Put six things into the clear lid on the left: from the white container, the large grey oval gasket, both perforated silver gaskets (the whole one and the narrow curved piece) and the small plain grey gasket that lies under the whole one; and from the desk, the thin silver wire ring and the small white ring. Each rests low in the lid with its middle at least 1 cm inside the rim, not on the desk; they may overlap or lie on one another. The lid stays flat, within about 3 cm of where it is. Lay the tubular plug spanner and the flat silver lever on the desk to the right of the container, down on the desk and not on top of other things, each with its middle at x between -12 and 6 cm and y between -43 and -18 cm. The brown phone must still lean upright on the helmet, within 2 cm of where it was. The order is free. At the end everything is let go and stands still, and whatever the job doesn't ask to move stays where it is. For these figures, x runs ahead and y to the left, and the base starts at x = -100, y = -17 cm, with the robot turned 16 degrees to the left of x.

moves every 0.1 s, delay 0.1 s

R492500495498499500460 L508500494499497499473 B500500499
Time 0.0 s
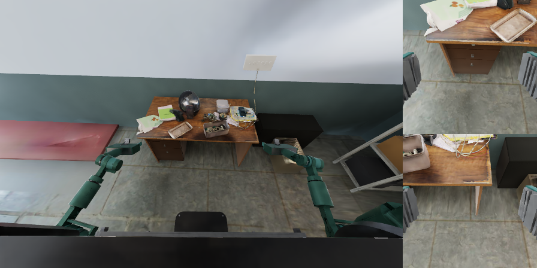C552 R620690380501567575600501498080e620641253 L388689378501566575600500499080e386641251 E500552

R482503487496498500460 L516503486496495499474
R472503480494498499460 L528503479494492498483
R465503475492497499468 L536503474494489497494
R457503471490496500479 L543504470493488496500
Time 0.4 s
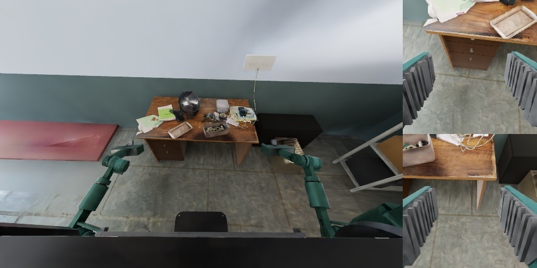C552 R614689376501570572600500499048e616642252 L394689374496569572600498508057e394642249 E500552

R454503468489496499490 L547504467492487495500e542495489
R452503468489495499500 L547503467492487496500e534493491
R452502468490495499500 L546502467492487497500
R452502468490496499500 L546502467492487497500
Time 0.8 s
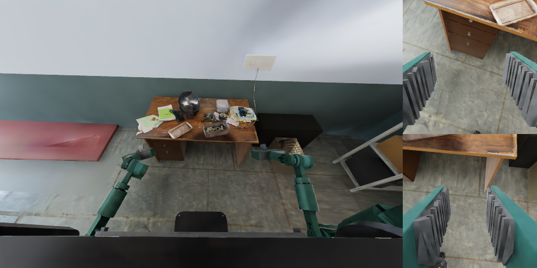C552 R593689362497581559600499507028e602641249 L416689360486577562595493530055e415639245 E500552

R451502468489496499500 L547502467492487496500e520493501
R452501468489495499500 L547502468492487496500e503498510
R452501467490495500500e485496501 L545502468492488497500
R452501467489496500500e491497504 L545502467492488497500
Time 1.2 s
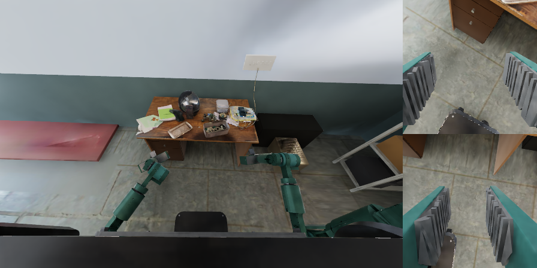C552 R573689349495589545599499513028e588639248 L437689346480585549586491550054e425636246 E500552

R453501468489495499500 L546502467491487497500e505497524
R457501471491495499500 L546501468492487497500e506496529
R460501473492496499500e491496508 L544500469492488497500
R469501479493497499500e502500512 L544501469492488496500
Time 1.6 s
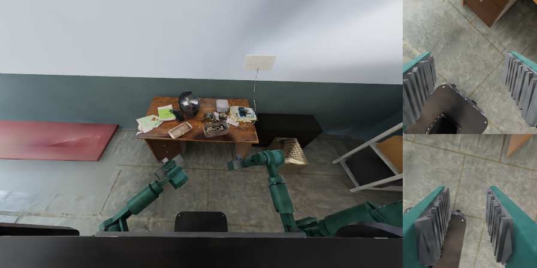C552 R554689337494595532598500518028e582637250 L457689333477591535573492568054e429634257 E500552

R478501484495497499500 L545501469492487496500
R489501491 L542500470493488497500e511486538
R496501496e514504510 L538499473493489498500
R498502497e520505513 L528500480494492498500
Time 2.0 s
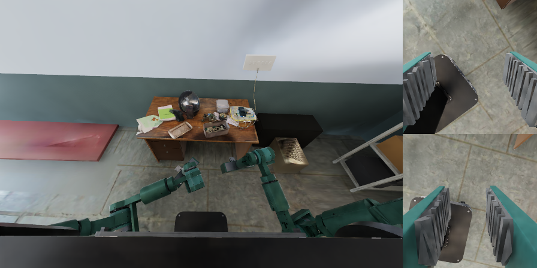C552 R546689332494596526598500521028e581636253 L476689321479595522560495580054e434629269 E500552

R500502498 L519501486496495499500
R500502497 L510500492498497500500
R499502497 L501500497
R499502498 L499501498
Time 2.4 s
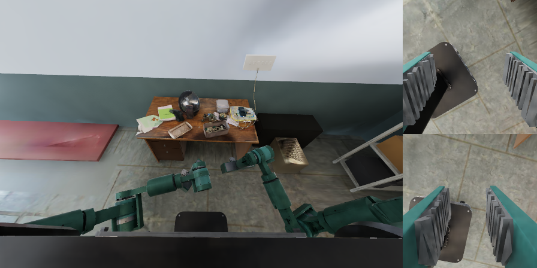C552 R546689332494596526598500521028e586638256 L485689315479597515552499585054e437624277 E500552

L498502498
L498502498
L498502498
L499501499
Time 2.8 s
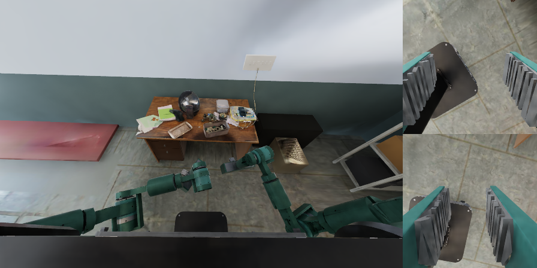C552 R546689331494596526598500521028e586638256 L485689315479597514552499585054e438624277 E500552

hold
B505498500
B509496500
B514494500
B517493500
B517493500
B518493500
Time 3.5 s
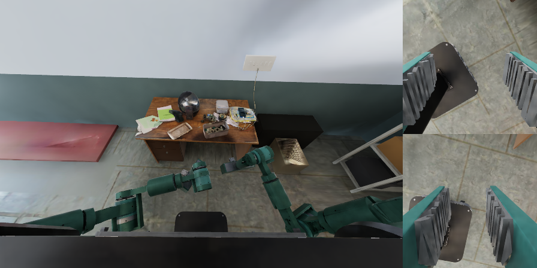C552 R541691331494596526598500521028e581639256 L480691315478597514552499585054e433626278 E500552

B517493500
B518493500
B518493500
B518493500
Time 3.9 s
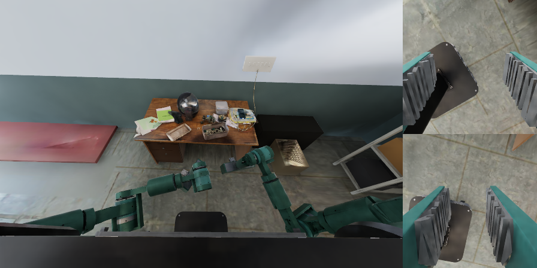C552 R544690327494596526598500521028e584638252 L482690311478597514552499585054e435625273 E500552

B518493500
B517493500
B517493500
B517493500
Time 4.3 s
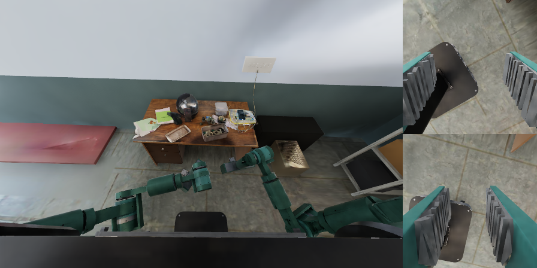C552 R545688330495596526598500520028e584636255 L483687315478597514553499585054e436623278 E500552

B518493500
B518493500
B518493500
B518493500
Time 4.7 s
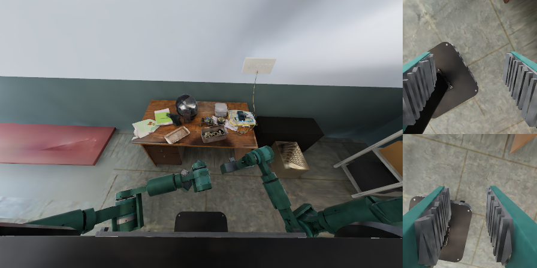C552 R547689330494596526598500522028e587637256 L485689313478597514551499586054e439624275 E500552

B517493500
B517493500
B517493500
B518493500
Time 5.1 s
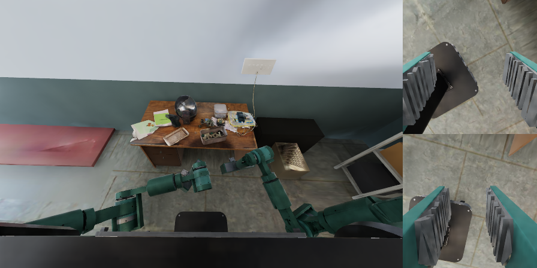C552 R548688329494596526598500521028e588637254 L486688313478597514552499585054e440623275 E500552

B518493500
B518493500
B518493500
B517493500
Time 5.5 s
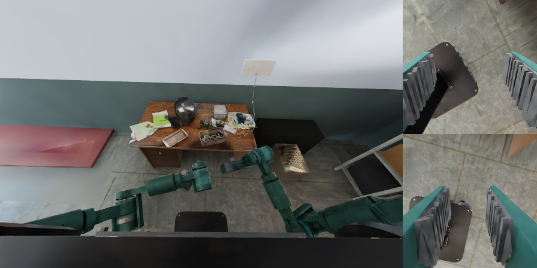C552 R542690330495596526598500520028e581639255 L480690315478597514553499585054e433625277 E500552

B517493500
B517493500
B518493500
B518493500
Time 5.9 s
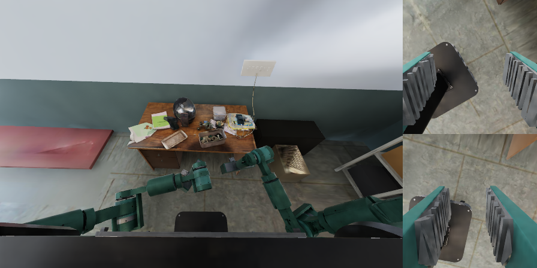C552 R542690329495596526598500520028e580639253 L480690313478597514553499585054e432625277 E500552

B518493500
B518493500
B517493500
B517493500
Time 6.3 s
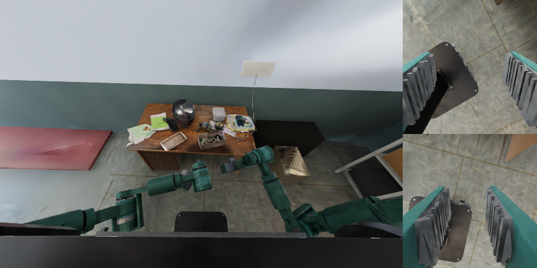C552 R545689330494596526598500521028e584638254 L483689313478597514552499585054e436624276 E500552

B517493500
B518493500
B518493500
B518493500
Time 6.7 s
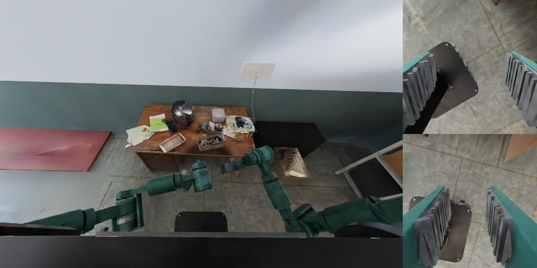C553 R544691328494596526598500521028e584640252 L483691311478597514552499585054e436626274 E500552

B518493500
B517493500
B517493500
B517493500
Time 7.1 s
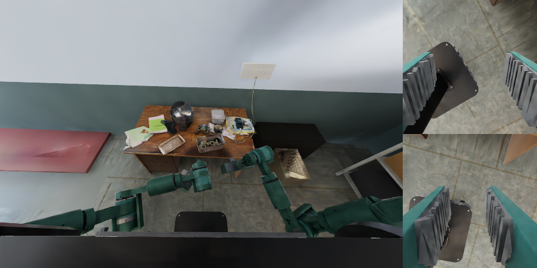C552 R544689328495596526598500520028e583638252 L482689312478597514553499585054e435624275 E500552

B518493500
B518493500
B518493500
B518493500
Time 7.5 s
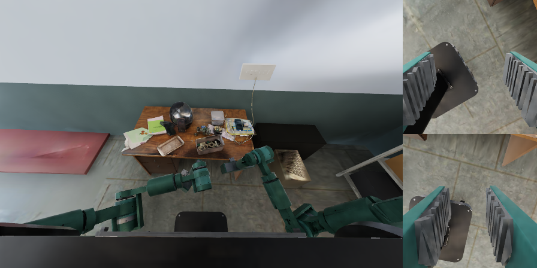C552 R543689330494596526598500521028e583638255 L482689314478597514552499585054e435624276 E500552

B518493500
B517493500
B517493500
B517493500
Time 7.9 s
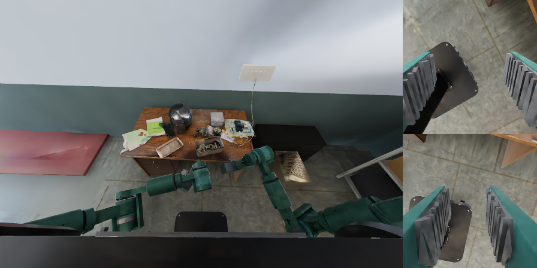C552 R544689330494596526598500521028e584637255 L482688314478597514552499585054e435624276 E500552

B518493500
B518493500
B518493500
B518493500
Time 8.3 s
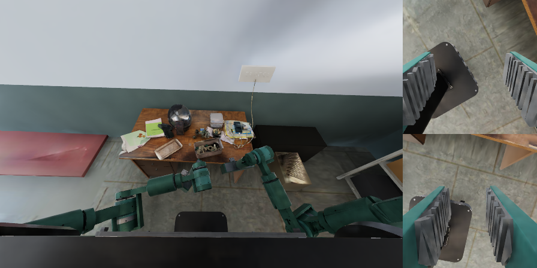C552 R546689333495596526598500521028e585637258 L484689317478597514552499585054e437624280 E500552

B517493500
B517493500
B517493500
B518493500
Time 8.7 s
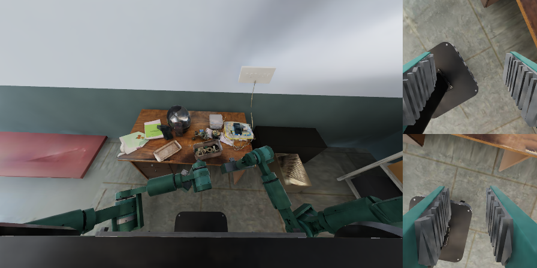C552 R542690331495596526598500520028e581639256 L480690315478597514553499585054e433625278 E500552

B518493500
B518493500
B518492500
B517492500
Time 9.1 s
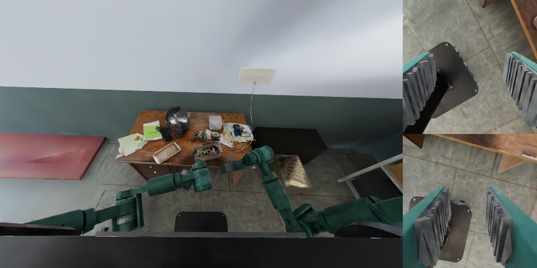C552 R541687328495596526598500520028e580635252 L479687312478597514553499585054e432622275 E500552

B517493500
B517493500
B518493500
B518493500
